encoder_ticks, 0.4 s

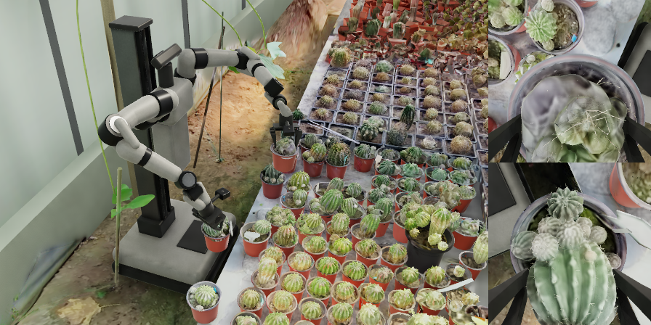R joints -39 97 -65 -126 26 19 -36, 298 -292 151, 11 33 -94, 92 -39 -3, 68. L joints -69 46 -60 -108 34 66 -46, 457 106 293, 10 -23 -97, -92 -39 0, 81. Camera 846 -1447 1299, -29 77 -56, 94 35 0
1599,3157,1308,615,2348,2263,1640,68,1257,2575,1369,814,2433,2803,1528,81

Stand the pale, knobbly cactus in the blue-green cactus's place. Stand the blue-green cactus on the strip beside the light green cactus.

1617,3147,1354,777,2518,2272,1681,48,1287,2473,1325,725,2452,2844,1619,58
